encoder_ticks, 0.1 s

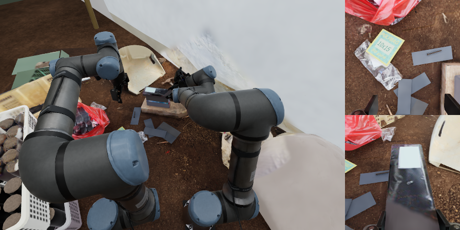R joints -86 -116 -101 -32 135 -61, 653 -84 172, 21 73 -66, 96 -27 0, 66. L joints -79 -92 -92 -87 90 -64, 521 152 293, -1 0 -100, 96 -27 -1, 87. Camera -106 -62 919, 62 -4 -79, -7 -100 0
1071,732,895,1689,3584,1349,66,1144,1000,1006,1062,3070,1319,87

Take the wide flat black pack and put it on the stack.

1072,734,895,1682,3579,1348,88,1132,1010,982,1077,3070,1293,47
